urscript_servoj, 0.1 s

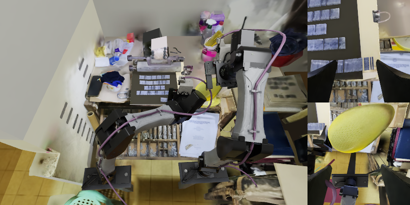R joints -10 86 111 -88 -5 -10, 273 -269 195, 47 0 -88, 2 -100 1, 87. L joints -62 109 81 -17 -49 -33, 325 -131 33, 89 -5 -45, -9 -99 -6, 71. Camera -118 6 745, 51 -2 -86, -5 -100 -1
servoj([-0.1781, 1.4949, 1.9446, -1.5420, -0.0847, -0.1753]) # right
rq_move(0) # right
servoj([-1.0801, 1.9024, 1.4185, -0.2930, -0.8638, -0.5692]) # left
rq_move(47) # left

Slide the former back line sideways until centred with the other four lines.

servoj([-1.0871, 1.9496, 1.4124, -0.3231, -0.8401, -0.6139]) # left
rq_move(48) # left
